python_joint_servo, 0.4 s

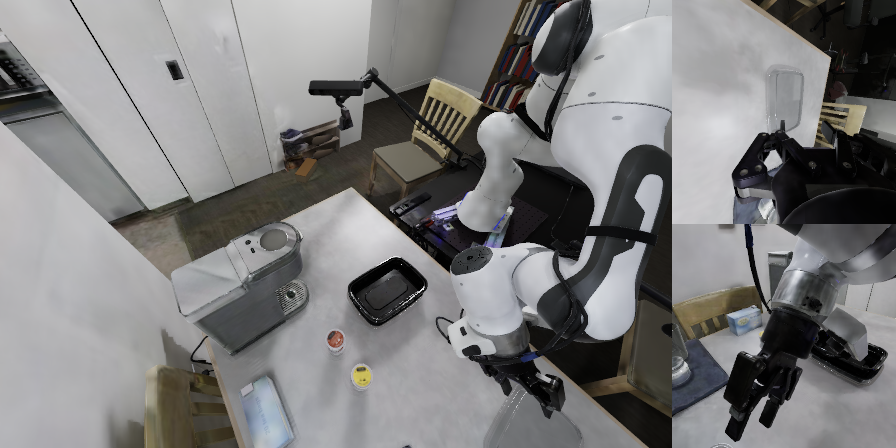R joints 19 21 9 -125 69 142 -36, 484 363 137, -5 67 -74, -4 74 67, 66. Camera 822 175 746, -40 -52 -75, -79 61 0
arm.servo_j([0.327, 0.364, 0.154, -2.176, 1.212, 2.472, -0.636])
arm.gripper.move(0.066)

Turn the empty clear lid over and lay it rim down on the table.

arm.servo_j([0.329, 0.359, 0.154, -2.181, 1.209, 2.474, -0.629])
